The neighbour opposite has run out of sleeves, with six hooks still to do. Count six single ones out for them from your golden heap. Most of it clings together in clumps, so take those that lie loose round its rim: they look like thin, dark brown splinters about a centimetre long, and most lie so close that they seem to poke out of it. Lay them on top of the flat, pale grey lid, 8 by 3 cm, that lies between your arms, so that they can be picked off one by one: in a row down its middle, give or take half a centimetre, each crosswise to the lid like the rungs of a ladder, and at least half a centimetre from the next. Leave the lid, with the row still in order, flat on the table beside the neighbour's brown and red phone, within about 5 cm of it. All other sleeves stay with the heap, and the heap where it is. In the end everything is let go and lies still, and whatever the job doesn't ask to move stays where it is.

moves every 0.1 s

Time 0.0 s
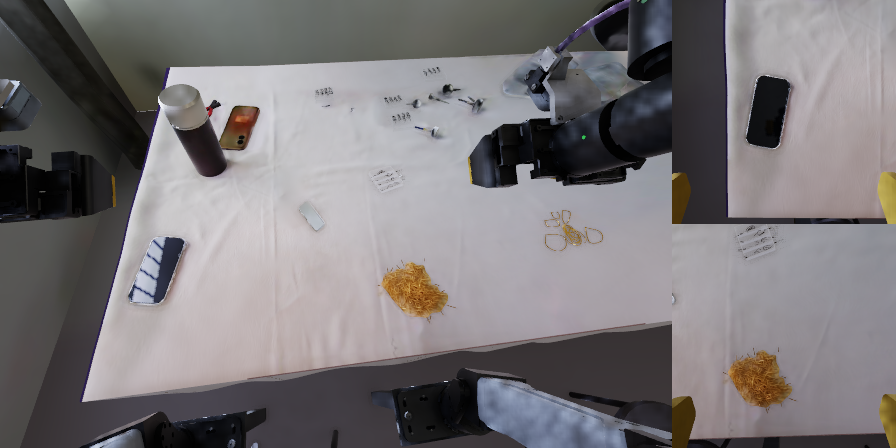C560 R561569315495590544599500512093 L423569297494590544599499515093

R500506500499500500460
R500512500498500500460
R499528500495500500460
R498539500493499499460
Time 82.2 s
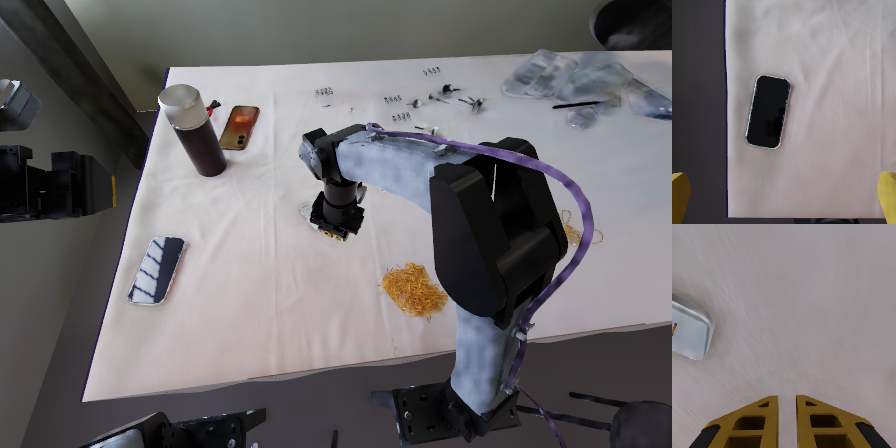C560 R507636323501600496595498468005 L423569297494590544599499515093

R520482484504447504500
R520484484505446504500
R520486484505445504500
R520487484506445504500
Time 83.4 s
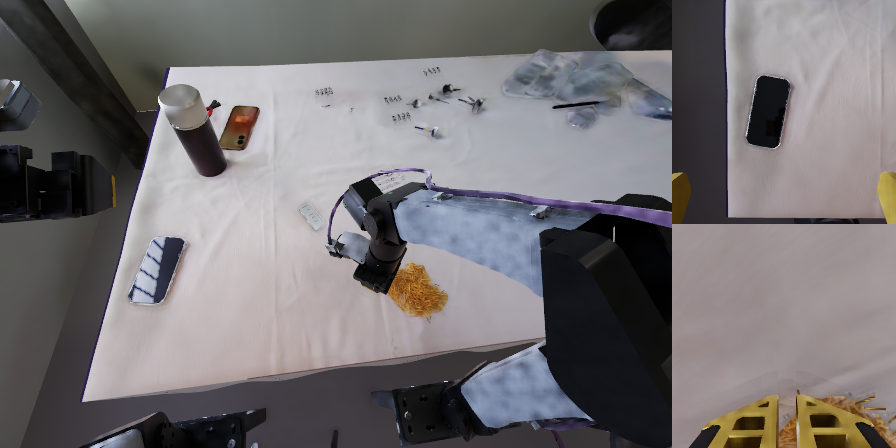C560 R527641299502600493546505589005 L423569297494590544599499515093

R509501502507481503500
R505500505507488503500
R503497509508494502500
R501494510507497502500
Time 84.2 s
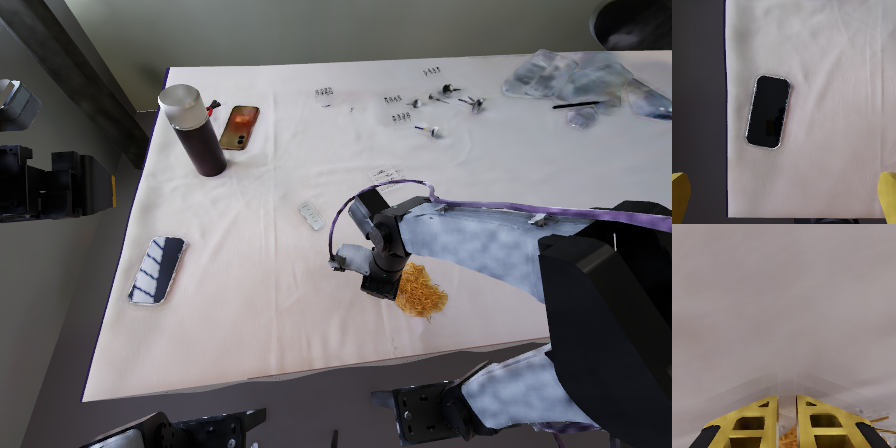C560 R528644298501600495533504594005 L423569297494590544599499515093

R502490508505500501500
R502491507505501501500
R501494505503501501500
R500498502
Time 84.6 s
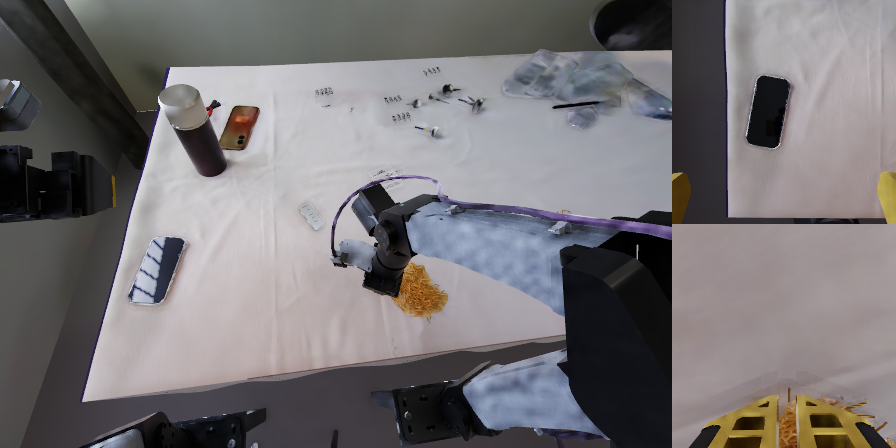C560 R529642299500600499533501594005 L423569297494590544599499515093

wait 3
R500503501
R500506501
R500507501
R500509499
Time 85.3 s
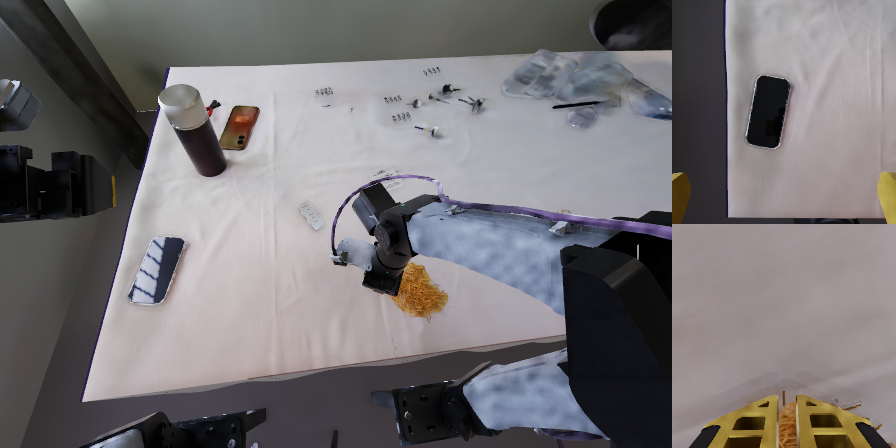C560 R528642300499600501533499594005 L423569297494590544599499515093

R501510498
R501512498
R501511497
R501510497
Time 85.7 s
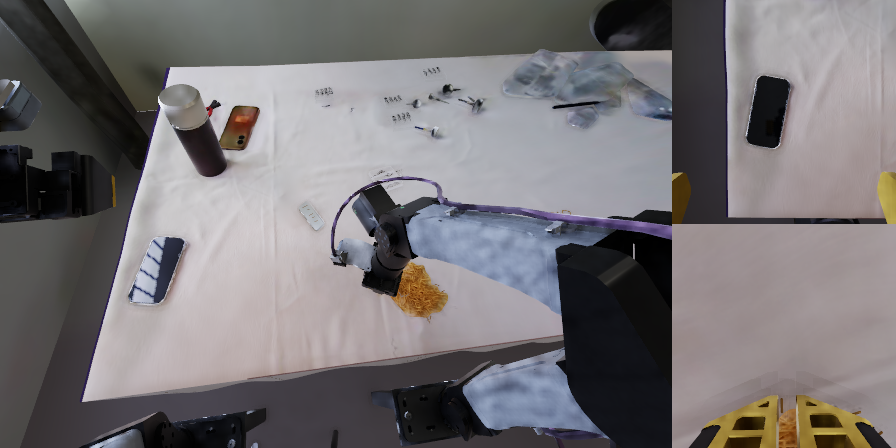C560 R528643301498600502533499594005 L423569297494590544599499515093

R502508497
R502508497497500498500
R502508496497500498500
R502508496497500498500
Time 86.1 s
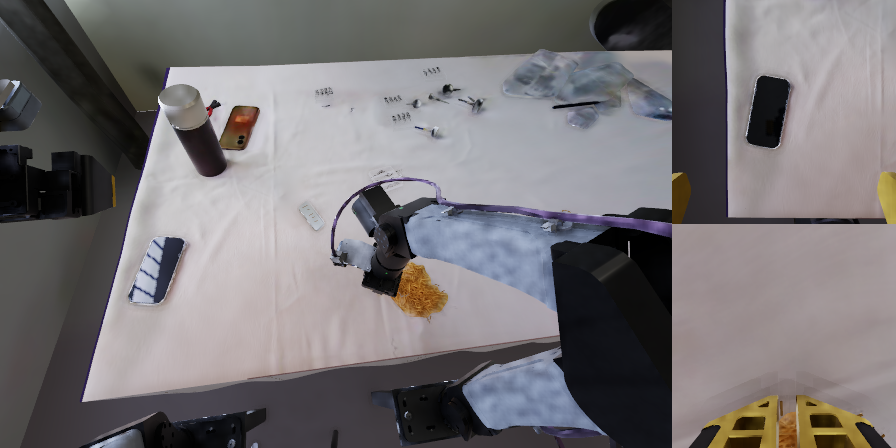C560 R528644300499600501533499594005 L423569297494590544599499515093

R501505497
R500503498
R500502498
R500502498
R501502498
R501502498
R501502499
R501502499
R501501499
R501501499
R501501498
R501501498
R501501498499499500505
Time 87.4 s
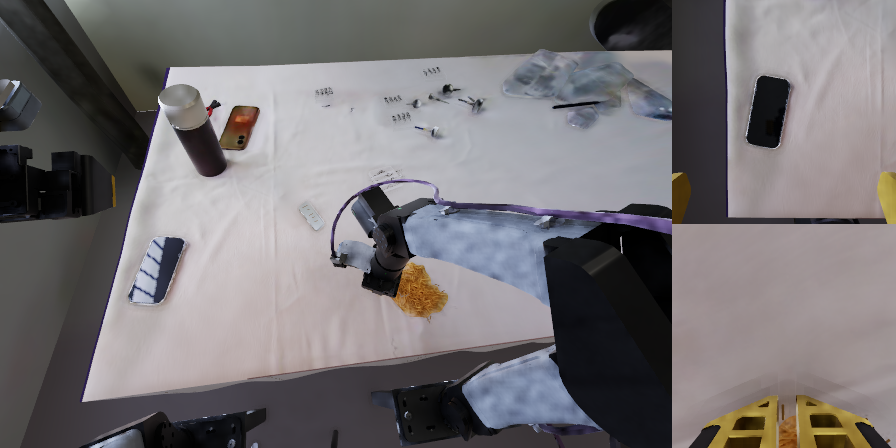C560 R528644300500600500533500594005 L423569297494590544599499515093

R501501499499500500505
R501501498
R500501497
R500501497
R500501497
R500501497
R500501497
R500501497
R500501497
R500501497
R500501497
R500501497
R500501497
R501501497
R501500497
R500498497
R500499497
R500500497
R500501497
R500502497
R500502497
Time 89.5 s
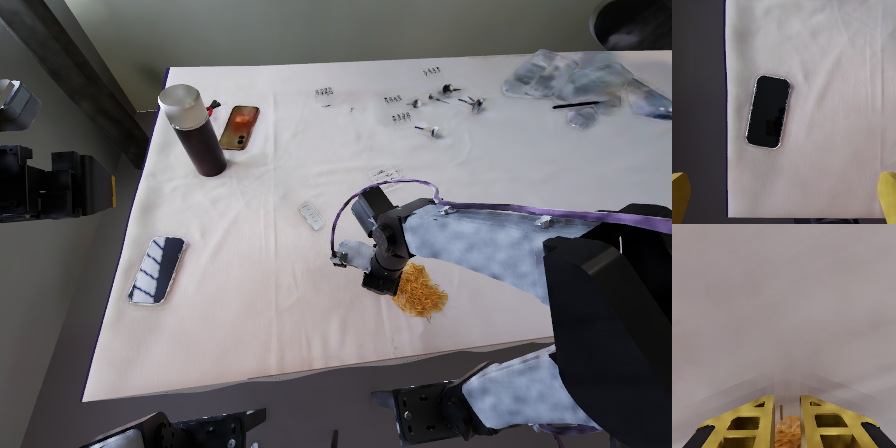C560 R529644301500600501533499594009 L423569297494590544599499515093

R500501497
R500501498
R500501498
R500501498
R500501497
R500501497
R500501497
R500501497
R500501497
R500501497
R500501497
R500501497
R500501497499500500491
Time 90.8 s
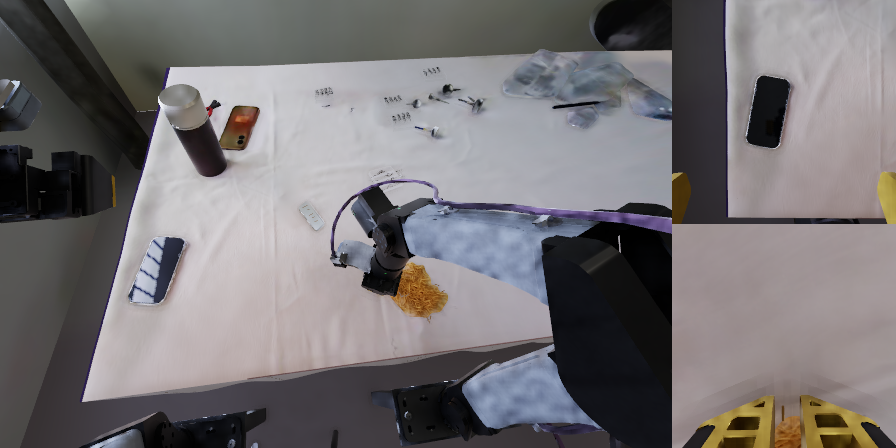C560 R529645300500600501533499594005 L423569297494590544599499515093

R500501497499500500492
R500501498
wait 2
R500494500
R500488501
R500481501
R500474501
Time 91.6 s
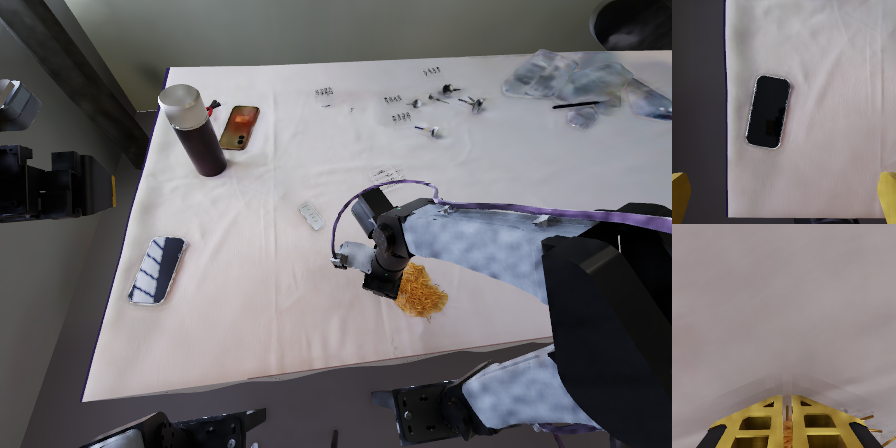C560 R529644299501600498533502594000 L423569297494590544599499515093

R496471506501501501500
R493469512503503502500
R487468519504514502500
R482469524505525502500
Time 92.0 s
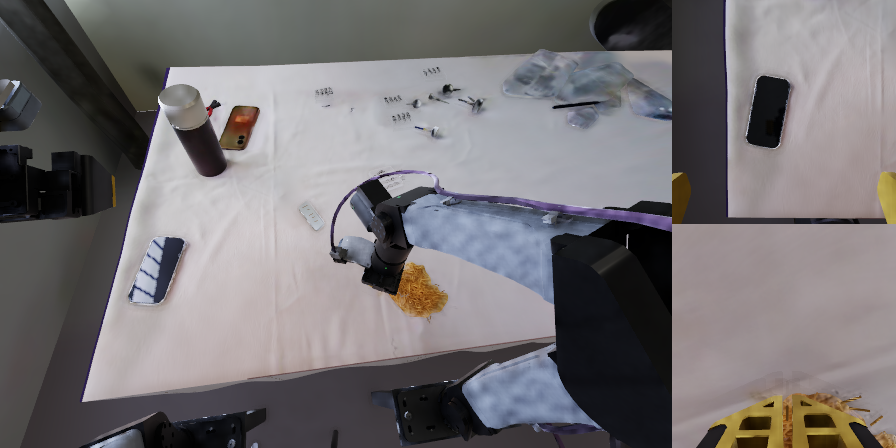C560 R528640301502600497539502592000 L423569297494590544599499515093

R477472529504537502500
R476478528502544501500
R475483526501550500500
R474483525501554500500
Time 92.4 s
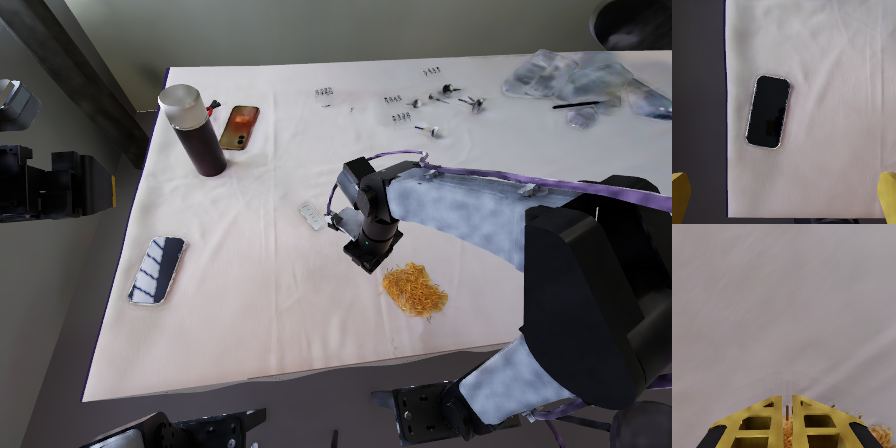C560 R522637310501600498572500570000 L423569297494590544599499515093

R474484526502557501500
R474484526502560501500
R473485526502561501500
R472486526502562501500
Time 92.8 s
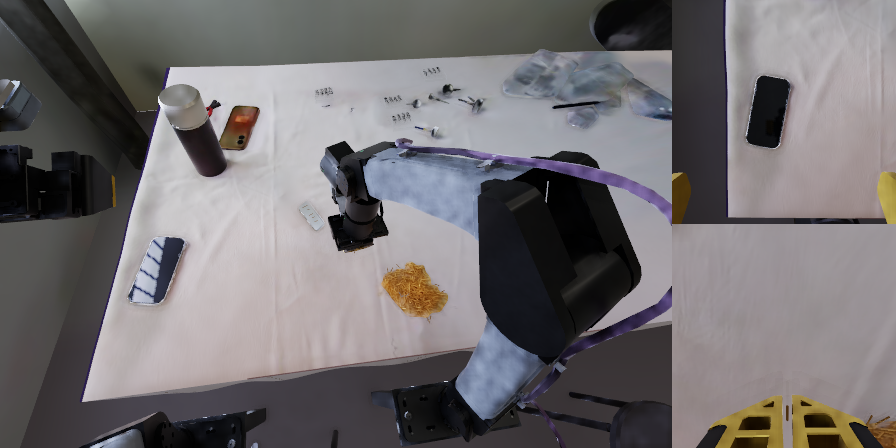C560 R514636318501600499598499521000 L423569297494590544599499515093

R472487526502561501500
R473488526501561501500
R474489525501559501500
R475490524501557501500
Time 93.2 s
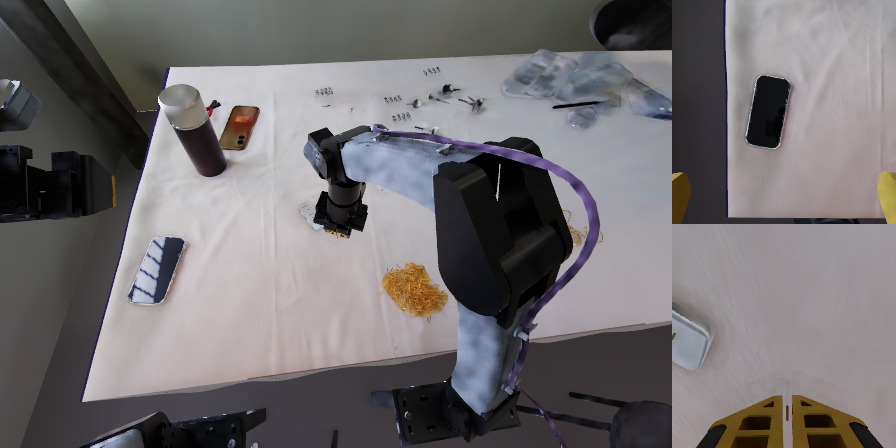C560 R507637327501600499594499466000 L423569297494590544599499515093

R476492521501552501500
R476493520501548501500
R479495517501541501500
R481496514500535501500
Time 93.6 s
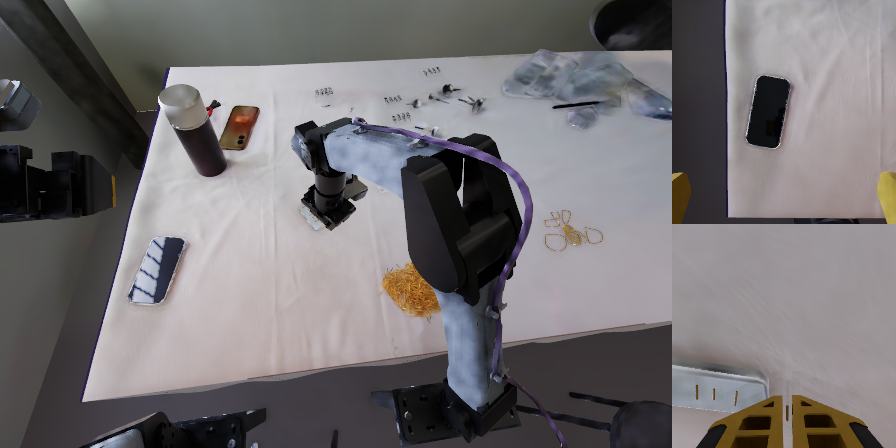C560 R501640333501600499570499429000 L423569297494590544599499515093

R486496510500524501500
R488496507500515501500
R491494503500508501500
R491491502501505501500
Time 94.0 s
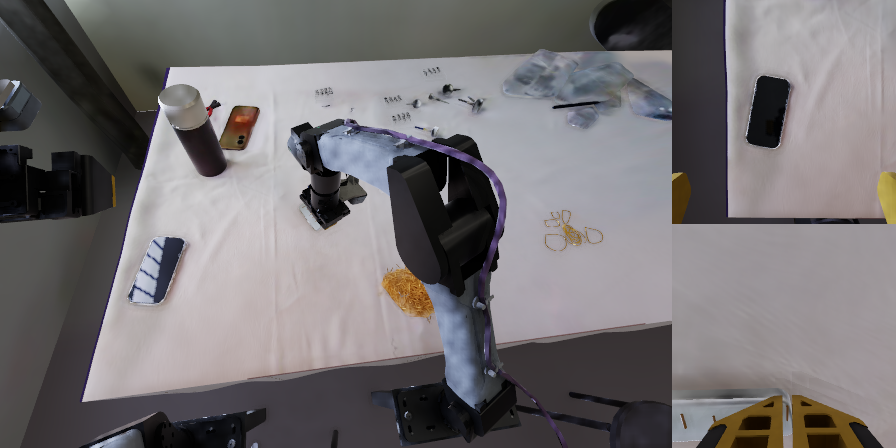C560 R499643335501600499559498419000 L423569297494590544599499515093

R492489502501503501500
R492489502
R492489502
R492489502
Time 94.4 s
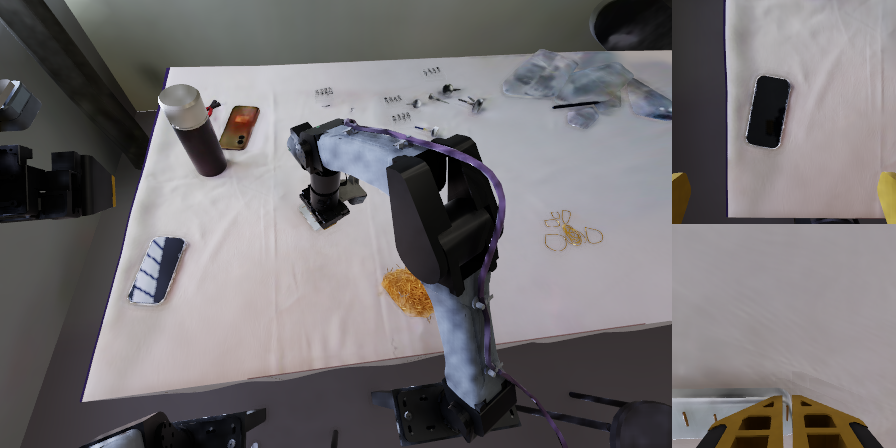C560 R499642335501600499558498418000 L423569297494590544599499515093

R492489502
R494490501
R497493499
R500497498
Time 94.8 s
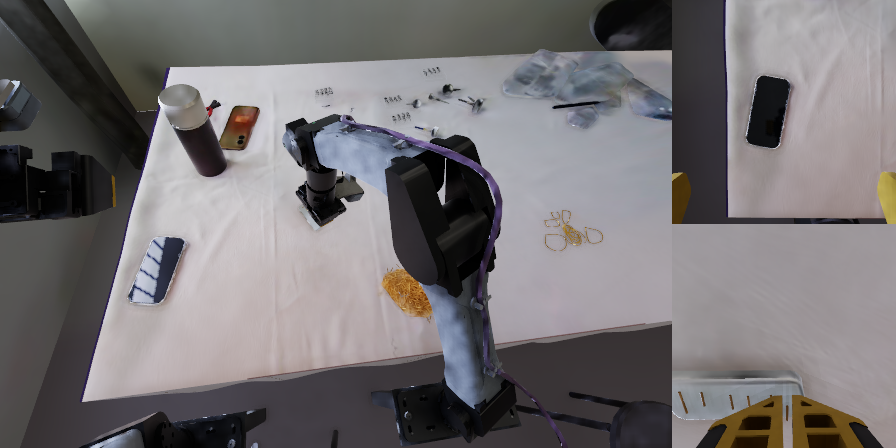C560 R497641336501600499557499418000 L423569297494590544599499515093

R501498499
R500498500
R499498501
R499498501
R499498501
R499498501
R499498501
R500498501
R500498501
R500498501
R499500501
R499502501
R499504501
R499506501
R499507501
R499508502
R499508501
R499508501
R499508501
R499508501
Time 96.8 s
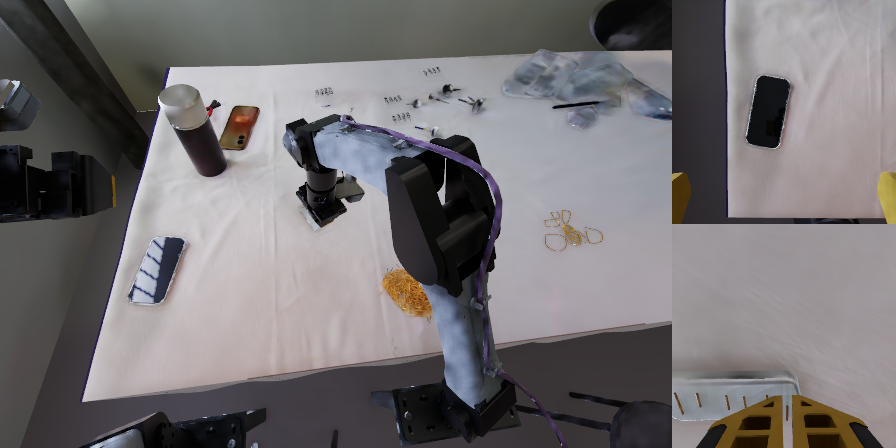C560 R497640336501600499557499418000 L423569297494590544599499515093

R499508501
R500508500
R501508498
R501506498
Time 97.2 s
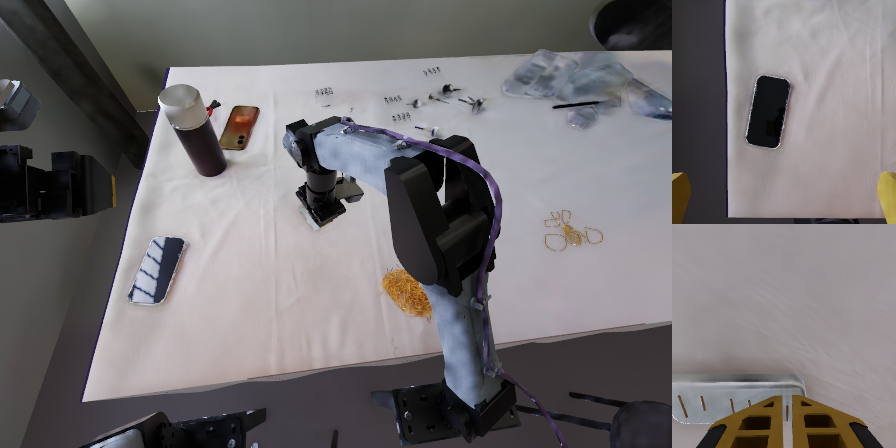C560 R497641336500600500557500418000 L423569297494590544599499515093

R501504498
R501503499
R501503499
R501503499
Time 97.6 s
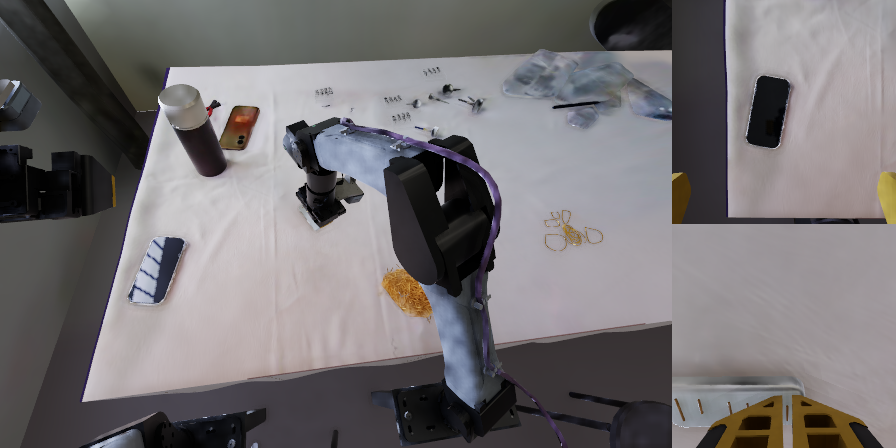C560 R497642336500600500557500418000 L423569297494590544599499515093

R501502499
hold
hold
hold
R500499500500501500514 L500500500500500500460
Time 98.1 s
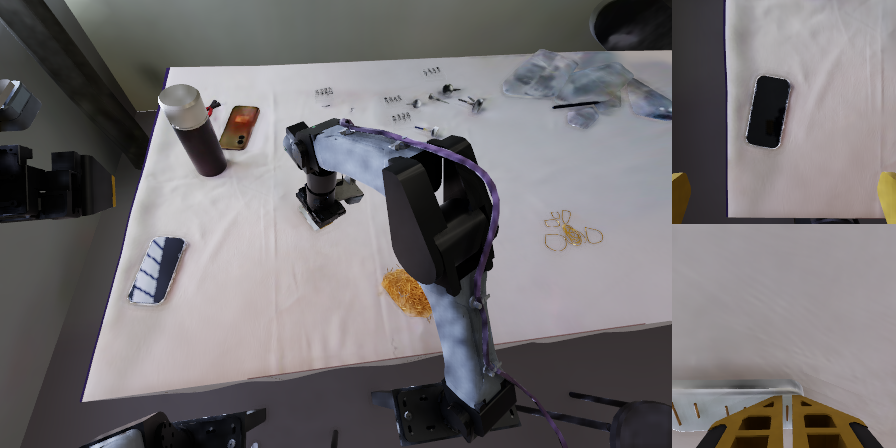C560 R497642336501600500557499418002 L423569297494590544599499515083

R500499500500501500507 L500500500500500500460
R499493501502501501500 L500500500500500500478
R498487502503501502500
R497478504505500504500
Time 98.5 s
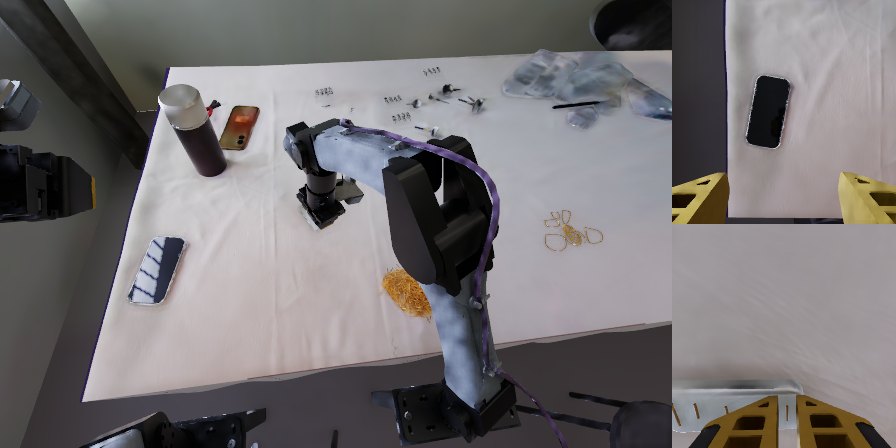C560 R497643336501600500557499418005 L423569297494590544599499515052

R496470506507500505500
R501461504507499504500 L505503503
R506452503506497504500 L510506506501499500500
R524442497506489501500 L522514513502496500500
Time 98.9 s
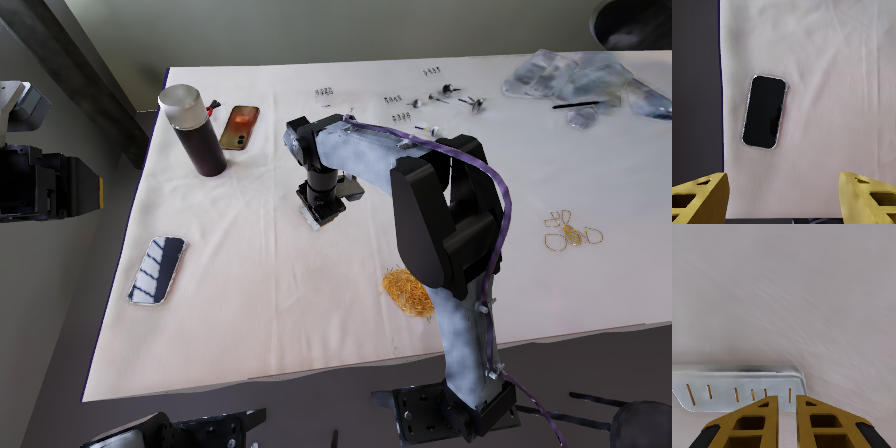C560 R497638336499600502558503418005 L426571298495590543599499513052

R542436489505480498500 L530521519504493501500
R560436482505472496500 L539525526508489502500
R571439480505466493500 L541525532511484503500
R575445478507461492500 L542526538514480503500
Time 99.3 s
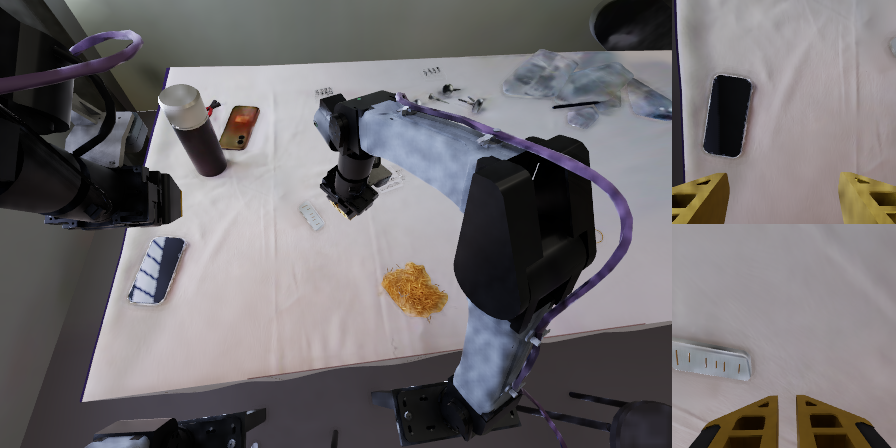C560 R513623331498600505575505434005 L443582304494590542599500514052

R575449478508457490500 L541527542516478503500
R575453477509455490500 L540530545517476504500
R575453479510455490500 L541535547517475504500
R574456478511455491500 L541538547517475504500
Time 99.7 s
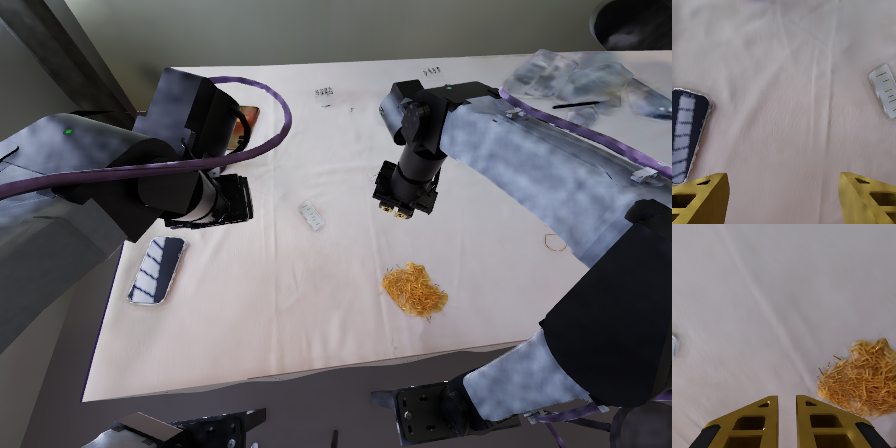C560 R535611325500599512594504465005 L460594314484586549597503526052

R572458478511456492500 L541538545517475504500
R566462478510459494500 L540538543517476503500
R558465479509462496500 L540539542517477503500
R545471481507469497500 L539538540517479503500
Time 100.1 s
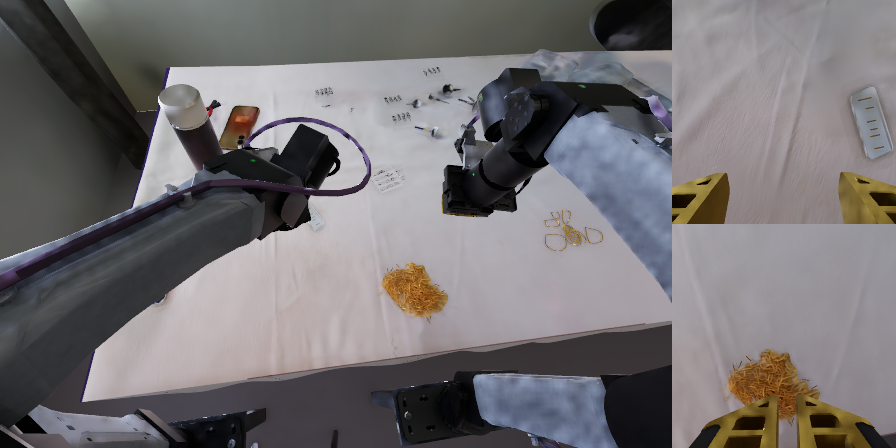C560 R559601320500598521600501495005 L476612324471581551591507541052

R533476483505475498500 L539534541518480503500
R519481487504481499500 L534533537517484502500
R511482491504487500500 L530534533515487502500
R503482495505491500500 L521534525511490501500
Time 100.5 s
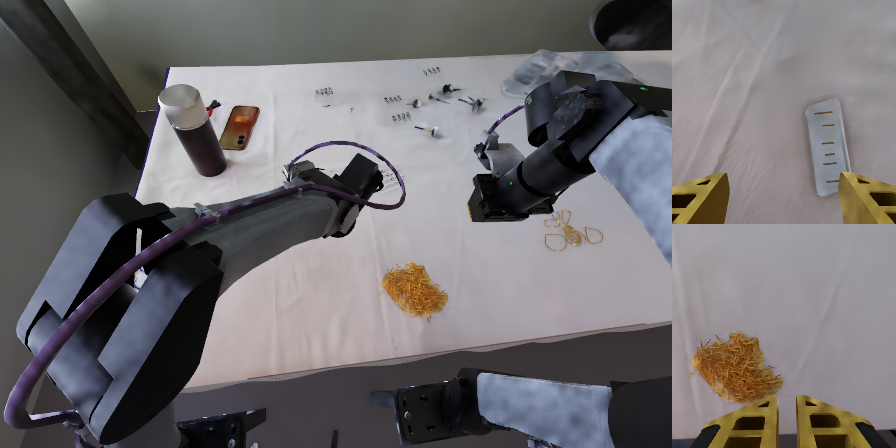C560 R567600317498598519600500509005 L488627333463575554586505551052

R501482497506494500500 L517532522509492501500
R500481499507495500500 L510526516508494501500
R500481500507497500500 L506522513507496502500
R501481500507498500500 L503515510506497502500
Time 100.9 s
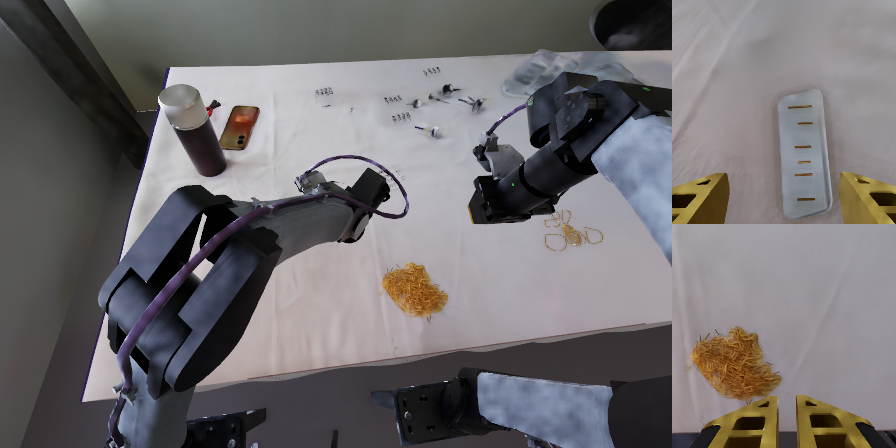C560 R566600316497598519599501513005 L492636337462574555584503554052

R501481500507498500500 L501510507506497502500
R501483501506498500500 L499507505505497503500
R500487502505499500500 L498505504504497503500
R500494503 L496505502503498504500
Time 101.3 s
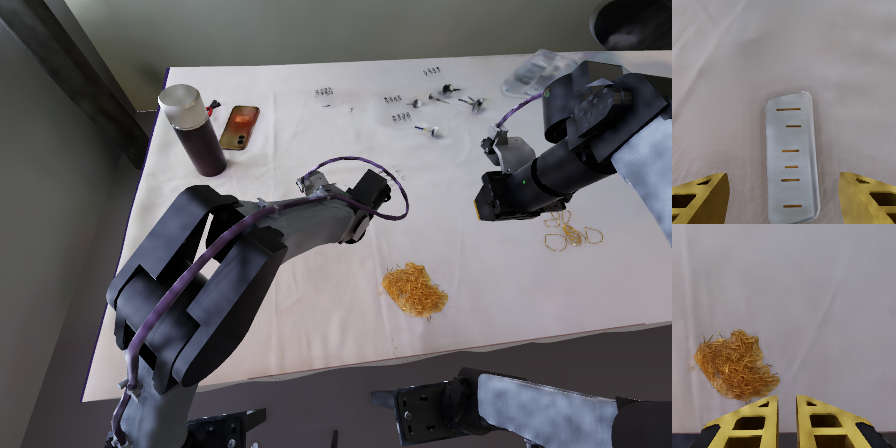C560 R567595316497597524599500514005 L493637338463573557584500555052

L496506501502498505500
L495506501502498505500
L495506501502498505500
L496505501501498504500
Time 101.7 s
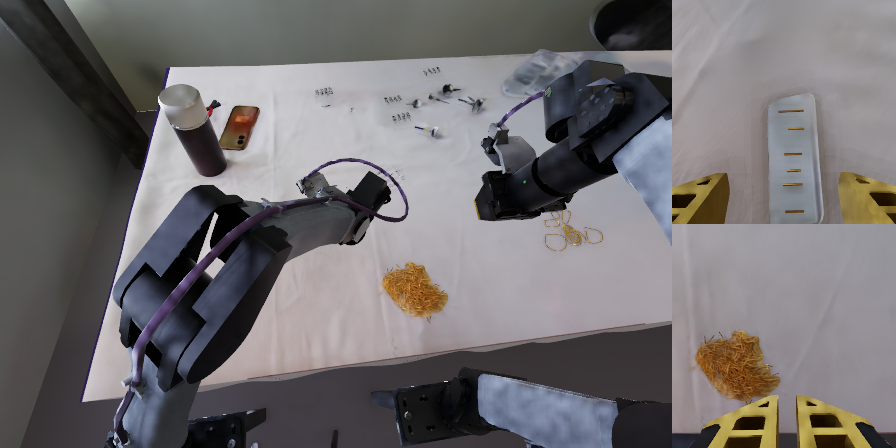C560 R567595316496597524599500514005 L492638338461572557583501555052

L497502500501499503500
hold
L500498501
hold
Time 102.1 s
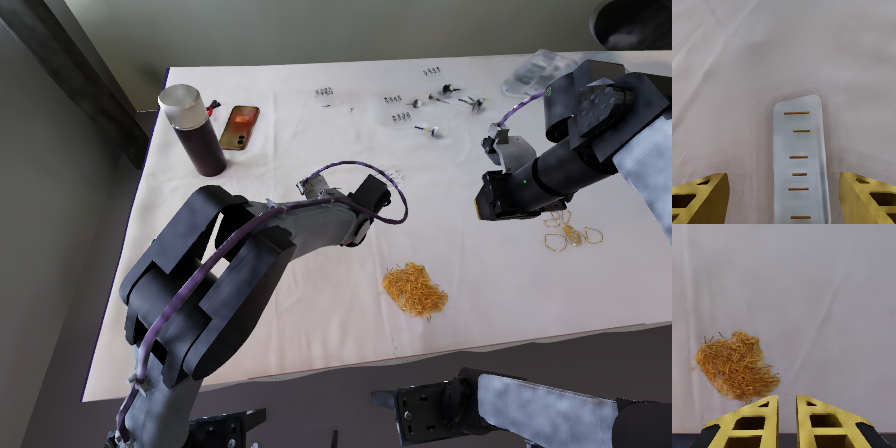C560 R567595316497597524599500514005 L491639338459570558583503556052

hold
hold
L504501504500499499500
L507503507
L506506506
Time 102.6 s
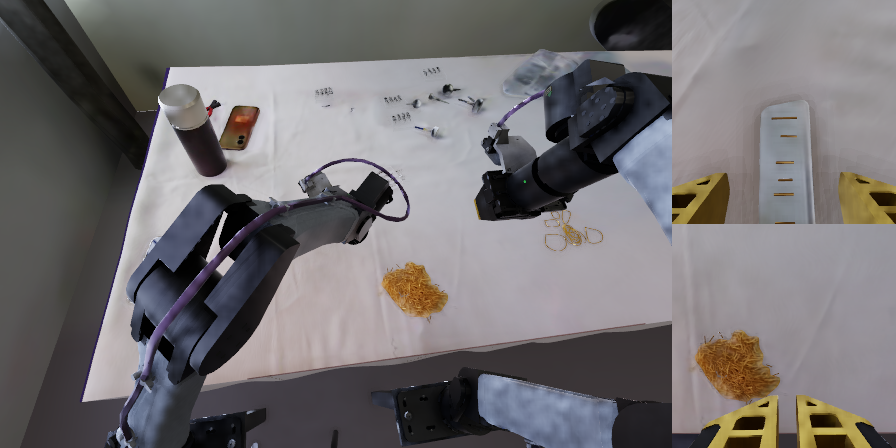C560 R567595316497597524599500514005 L493639340459570559582501557052

L502509500
L499510497
L499509498
L499509498
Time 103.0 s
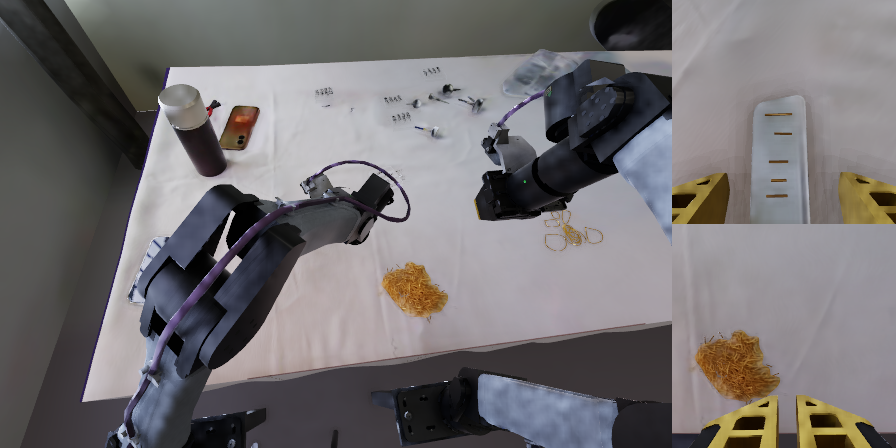C560 R567595316497597524599500514005 L493640340459570558582501557052

L499508498
L499506499
L499505499
L499505498
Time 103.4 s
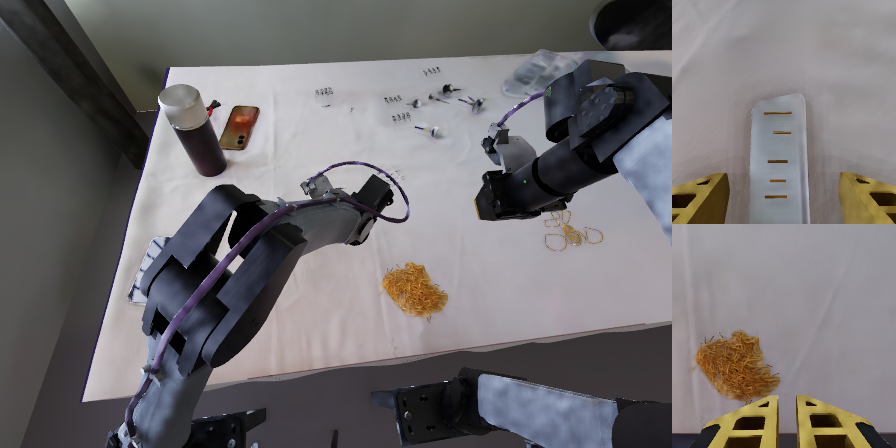C560 R567595316497597524599500514005 L493641340459570558582501557052

L499505498
L499505498
L499505498
L499504498
L499502498
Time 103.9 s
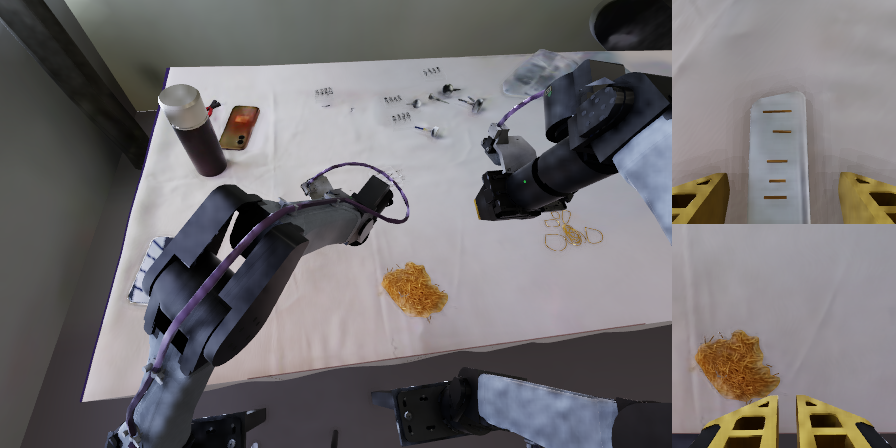C560 R567595316496597524599500514005 L493642340459570558582502557052

L499502498
L499502498
L499502498
L499501498
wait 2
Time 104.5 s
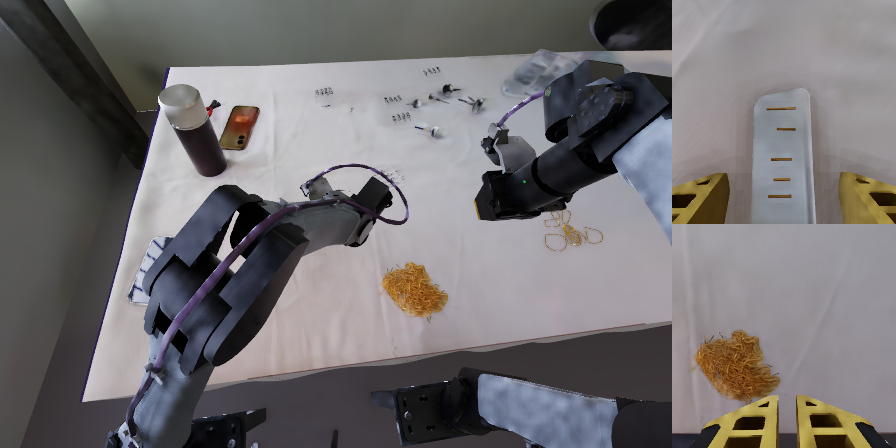C560 R567595316496597524599500514005 L493642340458570557582502557052

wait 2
L500499500500499500495
L500499500500499500495
L500499500500500500490
L500499500500500500490
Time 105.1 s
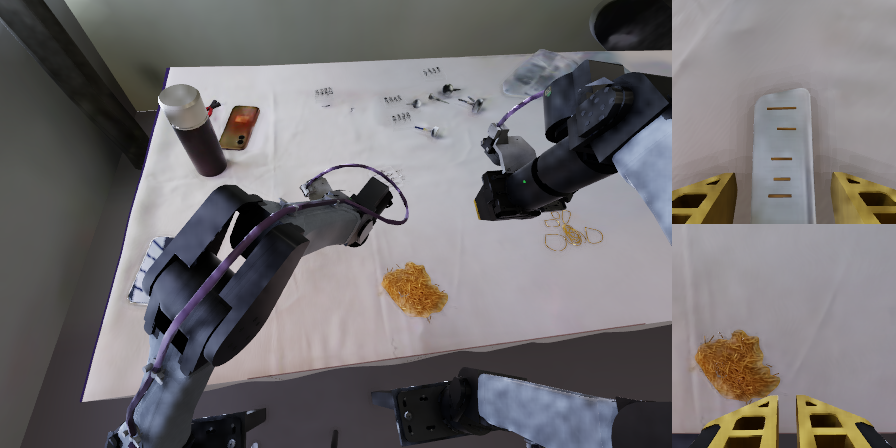C560 R567595316496597524599500514005 L493642340458570557582502557042

L500499500500500500490
L500499500500500500490
L500499500500500500490
L500499500500500500490
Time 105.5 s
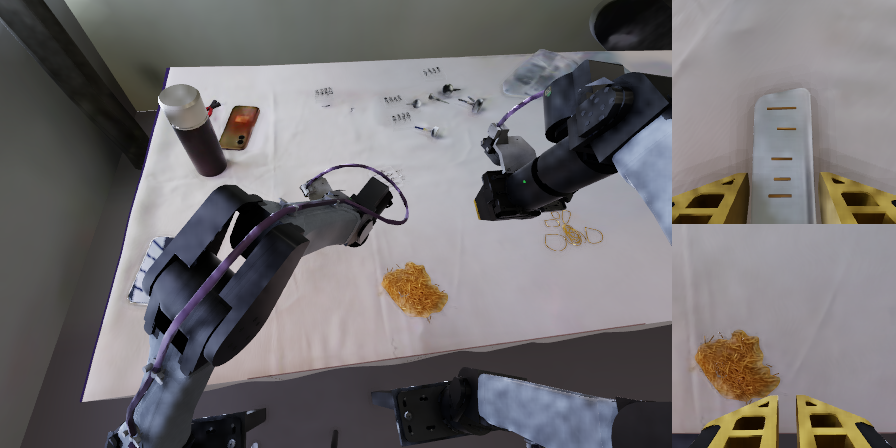C560 R567595316496597524599500514005 L493642340458570557582502557031

L500500500500500500490
L500499500500500500495
L500500500500500500495
L500499500500500501495
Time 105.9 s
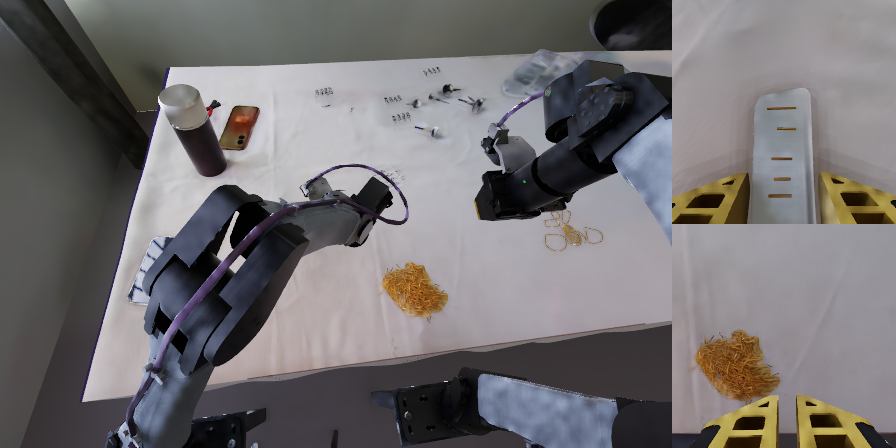C560 R567595316496597524599500514005 L493642340458570557582502557031

L500498500500500501505
L500494500
L500490501502500501500
L500485502
L500480502
L499478503
L498475505
L495473511
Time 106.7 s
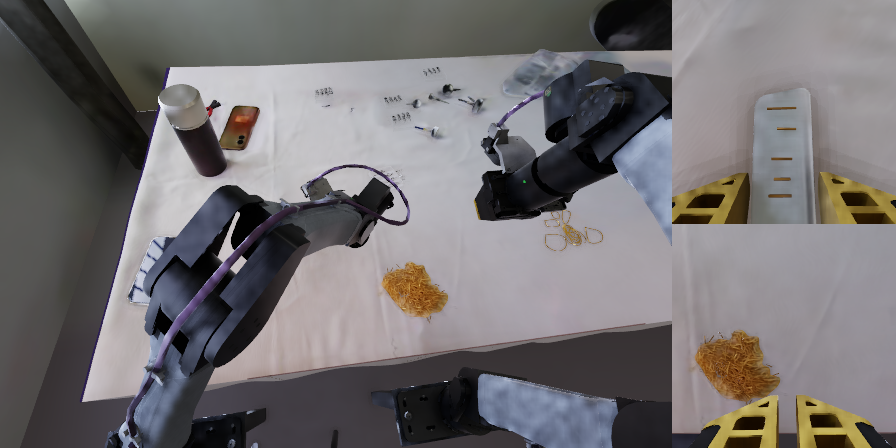C560 R567595316496597524599500514005 L493642339458571557582504557031

L492470518503501500500
L487469527503503499500
L481469534503505499500
L475470543503507498500
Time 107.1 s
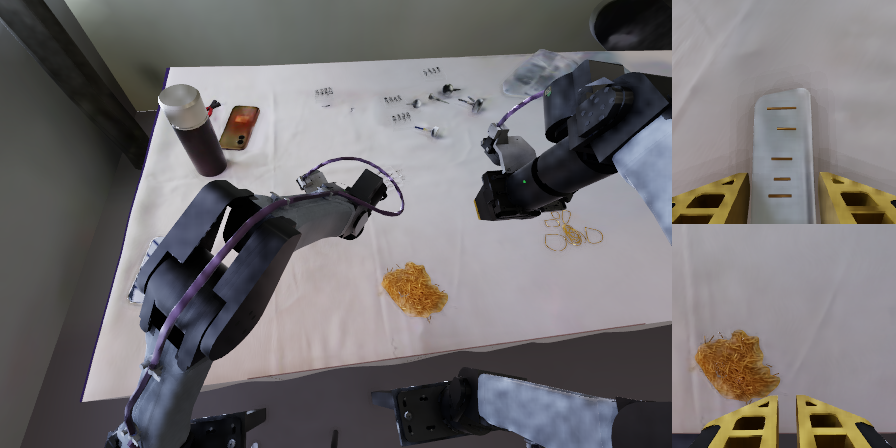C560 R567595316496597524599500514005 L488641343456571556583507556031

L476469549504509497500
L479468555506512496500
L481468559506514495500
L481470563507516495500
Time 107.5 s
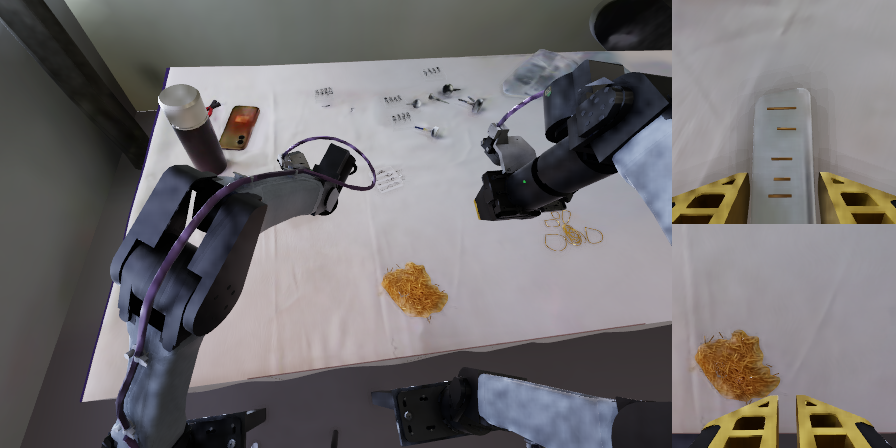C560 R567595316496597524599500514005 L478639355460572557586508550031

L480474564506517495500
L479481563506518496500
L479490561504518497500
L480497557503518498500
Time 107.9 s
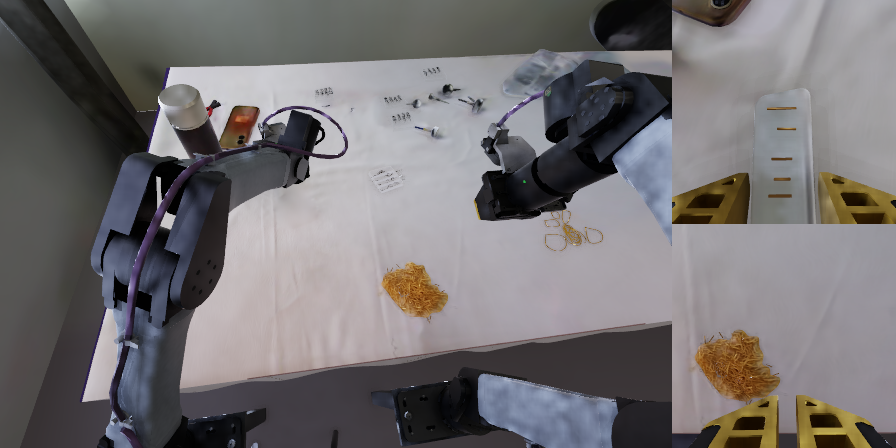C560 R567595316496597524599500514005 L468635371469572562591504541031

L481498555502517498500
L484495551503516498500
L485493548504515498500
L487495539503513499500
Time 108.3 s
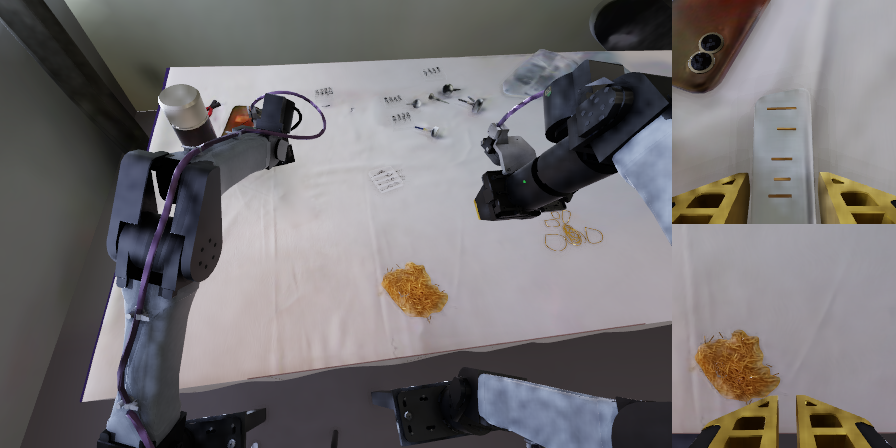C560 R567595316496597524599500514005 L461635385477572566595502532031

L488498533502511499500
L490501525501509499500
L492502521500507499500
L494501515500506499500
